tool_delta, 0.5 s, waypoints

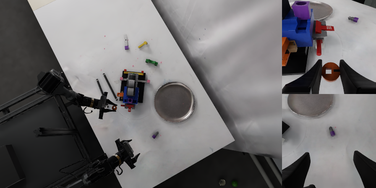R -38 1239 -90, 57 74 35, 53 -1 -85, 77. L -162 1376 139, 87 47 -16, -18 -2 -98, 30. Camera 1442, 0 99 16, 100 0 0

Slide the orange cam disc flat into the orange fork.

R492500504500496500501 L494445454506497499487
